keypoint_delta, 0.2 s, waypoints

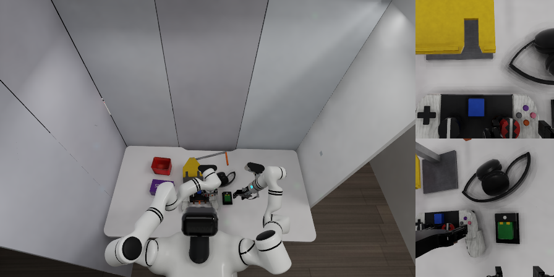R 188 1182 438, -38 93 0, 93 38 1, 45. L 28 1254 483, 0 99 14, 100 -1 4, 56. Camera 1337, 1 82 57, 100 -1 0

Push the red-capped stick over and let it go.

R500500500504502500496498500 L491500500494501500503500500
